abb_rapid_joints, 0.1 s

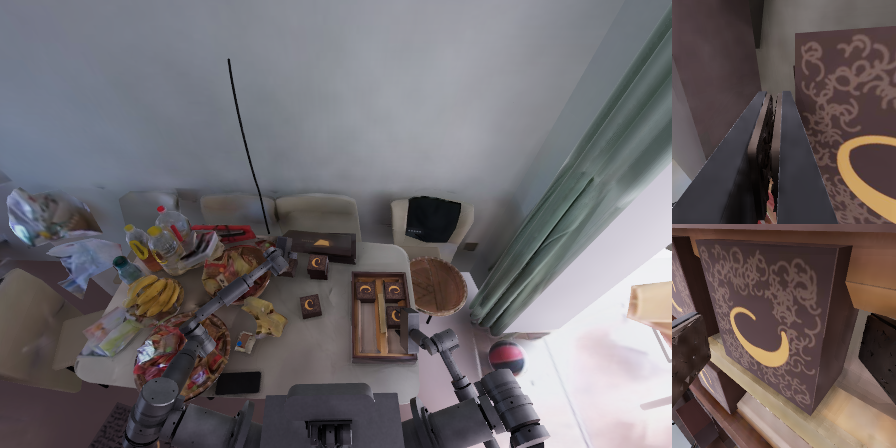R joints 89 -95 -94 -116 12 66 112, 423 -275 51, 64 14 -75, -76 3 -64, 78. L joints 32 89 -55 -59 -28 62 52, 744 205 99, 56 -12 -82, -80 18 -57, 1. Camera -129 -16 1303, 66 0 -75, -2 -100 -1
T_ROB_R: MoveAbsJ [88.5,-94.7,-93.8,-115.6,12.2,66.2,112.2], vmax, fine, tool0;
T_ROB_R: g_MoveTo 78.0;
T_ROB_L: MoveAbsJ [32.2,88.8,-55.2,-58.9,-28.1,62.5,51.9], vmax, fine, tool0;
T_ROB_L: g_MoveTo 1.3;

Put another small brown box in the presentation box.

T_ROB_R: MoveAbsJ [89.0,-94.9,-93.1,-117.7,13.1,70.7,112.1], vmax, fine, tool0;
T_ROB_L: MoveAbsJ [31.3,89.0,-55.2,-57.8,-28.6,62.8,52.2], vmax, fine, tool0;
T_ROB_L: g_MoveTo 2.4;
